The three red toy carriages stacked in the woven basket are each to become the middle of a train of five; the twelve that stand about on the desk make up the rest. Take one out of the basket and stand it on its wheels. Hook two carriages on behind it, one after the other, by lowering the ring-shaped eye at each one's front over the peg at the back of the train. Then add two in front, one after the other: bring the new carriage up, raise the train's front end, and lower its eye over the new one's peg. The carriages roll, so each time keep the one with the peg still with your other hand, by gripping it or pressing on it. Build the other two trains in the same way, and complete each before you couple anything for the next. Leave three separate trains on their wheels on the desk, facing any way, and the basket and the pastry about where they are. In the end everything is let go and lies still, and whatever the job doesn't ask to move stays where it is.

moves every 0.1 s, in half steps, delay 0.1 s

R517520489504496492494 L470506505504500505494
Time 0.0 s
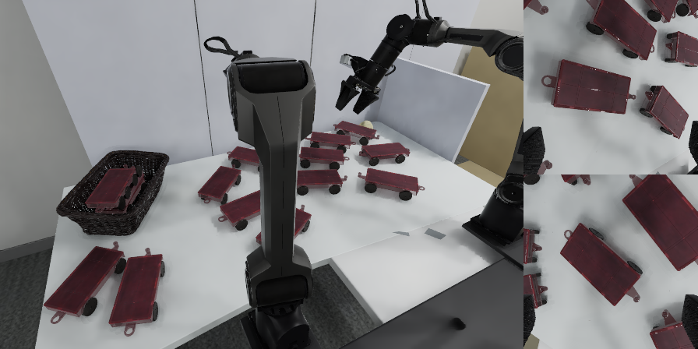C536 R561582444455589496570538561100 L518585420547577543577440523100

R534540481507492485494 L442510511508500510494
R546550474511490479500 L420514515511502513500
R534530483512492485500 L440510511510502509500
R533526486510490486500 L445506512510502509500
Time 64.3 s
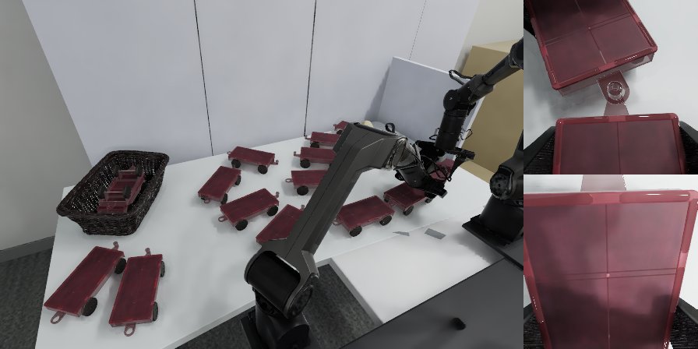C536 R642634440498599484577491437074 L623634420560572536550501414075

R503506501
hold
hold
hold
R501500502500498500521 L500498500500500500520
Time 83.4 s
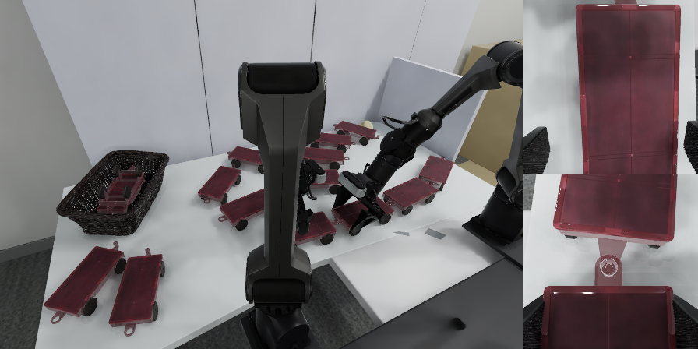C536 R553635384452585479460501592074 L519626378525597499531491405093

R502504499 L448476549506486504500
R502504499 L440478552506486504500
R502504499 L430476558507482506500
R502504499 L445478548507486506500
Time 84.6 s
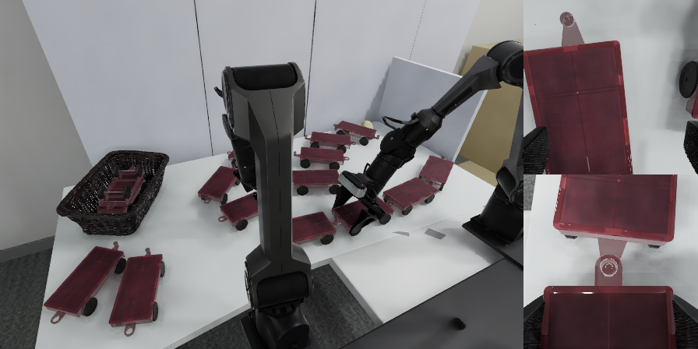C536 R553635384452585479460501592074 L497623393516599505547497412093

R502504499 L476480522503492503500
R502504499 L480480520505492502500
R502504499 L480480520505492502500
R502504499 L480480522505492502500
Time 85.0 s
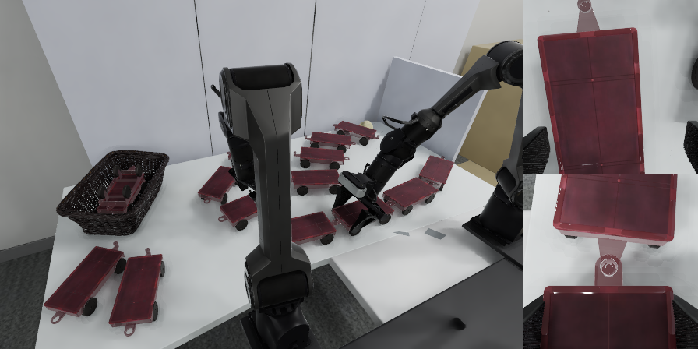C536 R553635384452585479460501592074 L494623395514599505550497413093

R502504499 L482480521505494502500
R502504499 L487480518505494502500
R502504499 L490480514505496502500
R502504499 L494480513504496500500
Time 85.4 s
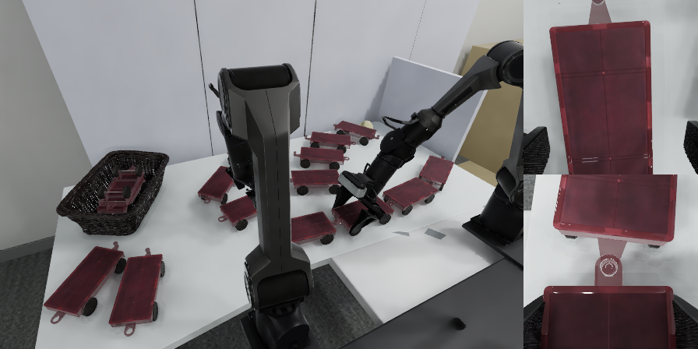C536 R553635384452585479460501592074 L492623396513599505551498414093

R502504499 L495480515504496500500
R502504499 L495480515504496500500
R502504499 L495480515504496500500
R502504499 L495484510
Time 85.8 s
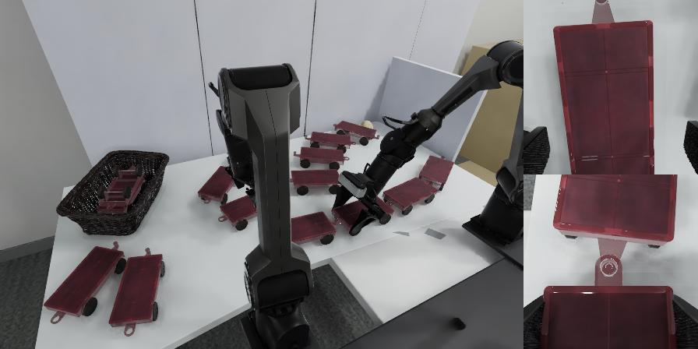C536 R553635384452585479460501592074 L491622396513599506552498414093

R502504499 L498488505
R502504499 L500492504
R502504499 L499494503
R502504499 L499496503
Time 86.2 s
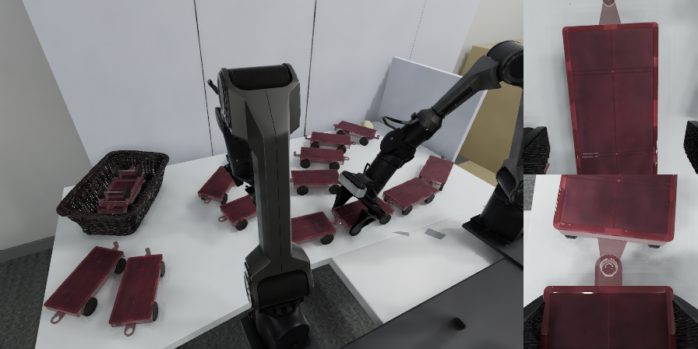C536 R553635384452585479460501592074 L491621397512599507553499415093

R502504499
R502504499
R502504499
R502504499 L503518501
R502504499 L503538503
R502504499 L503550503502498499500
R502504499 L504558499
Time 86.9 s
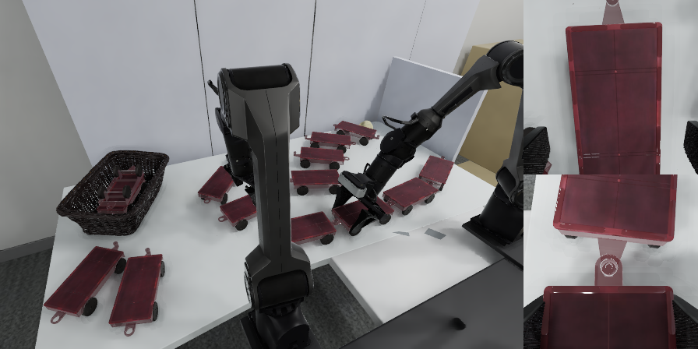C536 R553635384452585479460501592074 L491622397512599507553500415093

R502504499 L506558498
R502504499 L506556498
R502504499 L505554496
R502504499 L505552496
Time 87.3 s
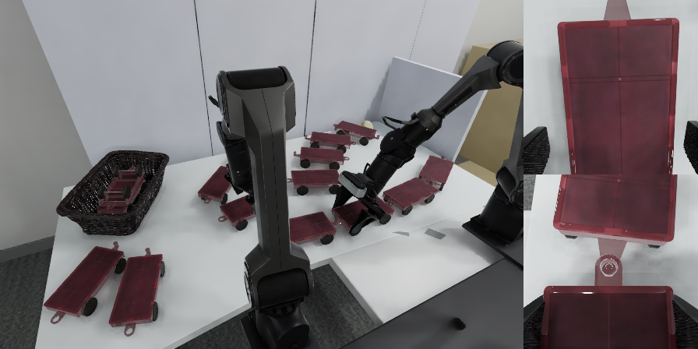C536 R553635384452585479460501592074 L491630398512599508554500416093

R502504499 L507538495
R502504499 L507524495
R502504499 L506516493
R502504499 L504514494
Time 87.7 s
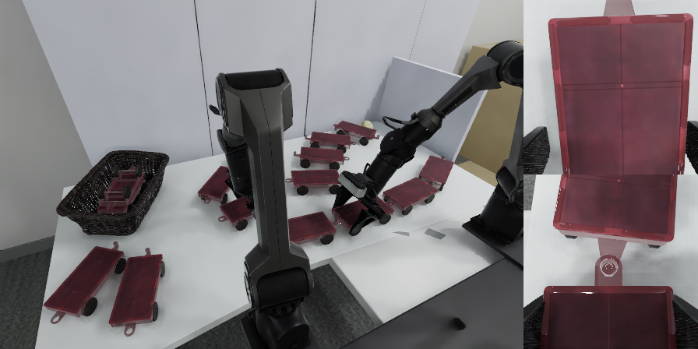C536 R553635384452585479460501592074 L491634398512599508554501416093

R502504499 L504512494497500499469
R502504499 L504508494497500499469
R502504499 L503502497497500499483
R502504499 L501498497497500499488
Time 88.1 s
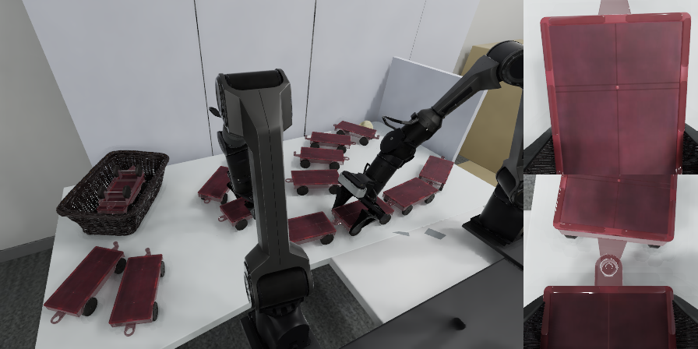C536 R553635384452585479460501592074 L491635397512599508554500416075

R502504499 L501480497498500501488
R502504499 L500462500500500500488
R502504499 L497442492
R502504499 L491430488
R502504499 L481434466
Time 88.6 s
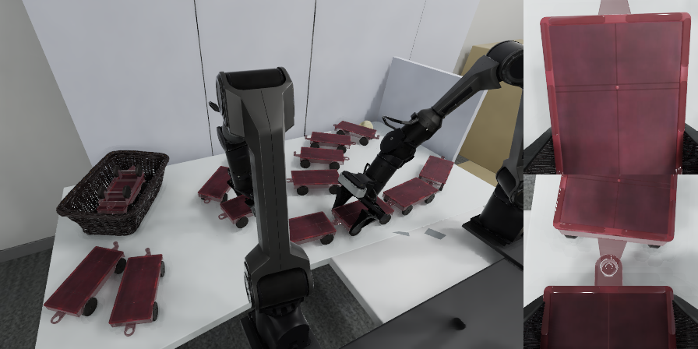C536 R553635384452585479460501592074 L492630396513599507553499415075

R502504499 L472442447
R502504499 L468452431
R502504499 L477468444
R502504499 L480480439498500501490
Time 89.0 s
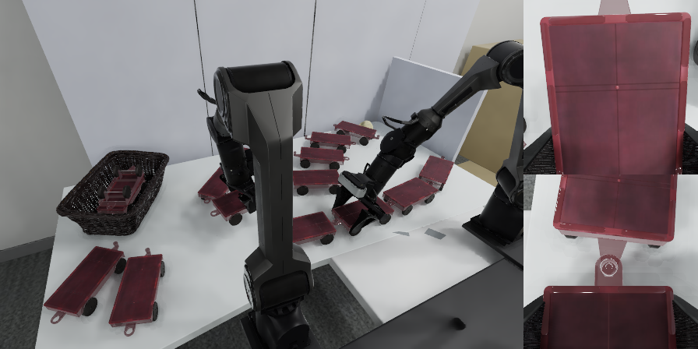C536 R553635384452585479460501592074 L488622389513599508555500416075

R502504499 L476486430
R502504499 L472486419
R502504499 L481488443
R502504499 L487494441
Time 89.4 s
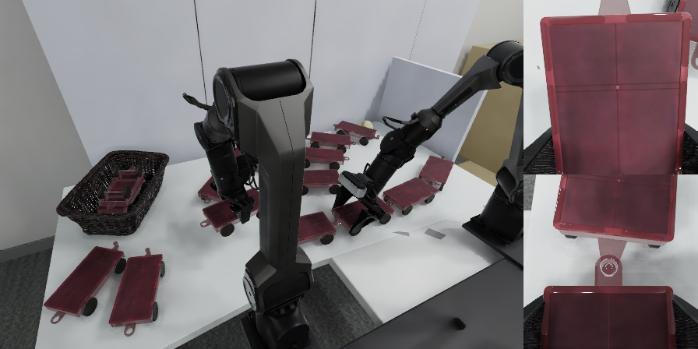C536 R553635384452585479460501592074 L484620378513599508556500417075

R502504499 L485500431498500501490
R502504499 L484502416
R502504499 L487500441
R502504499 L490510444
